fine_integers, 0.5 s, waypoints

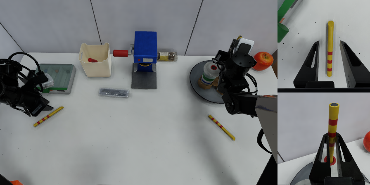R 532 -331 186, 93 -35 -6, -35 -94 -1, 10. L 336 348 61, 24 -25 -94, -72 -69 0, 31. Camera 56 0 656, 50 2 -86, 3 -100 0
53151,-33150,18579,20902,-3917,19755,1037,33599,34825,6079,27215,-11659,4928,3133

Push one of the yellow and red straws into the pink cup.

53159,-33184,16686,21026,-3876,19552,0,33522,34749,6055,27148,-11690,5116,3156
